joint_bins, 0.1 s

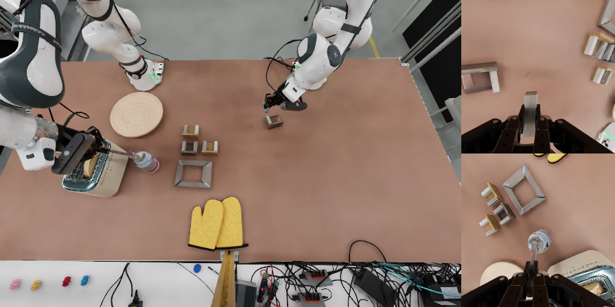R joints 36 18 -38 -88 21 92 -59, 591 -427 339, -16 17 -97, 81 -54 -23, 8. L joints -38 -15 -3 -156 -45 146 -15, 300 199 182, -7 -45 -89, 23 -88 43, 17. Camera 828 28 931, -35 -1 -94, 0 100 -1

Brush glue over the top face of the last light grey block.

128 128 128 128 128 128 128 0 136 127 118 125 146 127 109 0
